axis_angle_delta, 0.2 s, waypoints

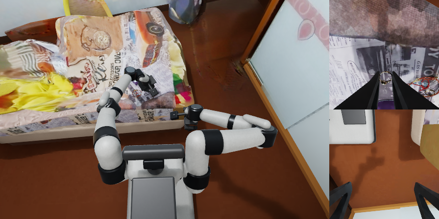R 294 -180 118, -4 0 -100, 100 -2 -4, 89. L 552 46 66, 1 -15 -99, -49 86 -13, 18. Camera -156 -25 1171, 45 -2 -89, -3 -100 0

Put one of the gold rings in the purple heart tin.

left position: 0.3 0.5 0.5; rotation: 0.72 -0.52 0.46 1.6; gripper: 1.5
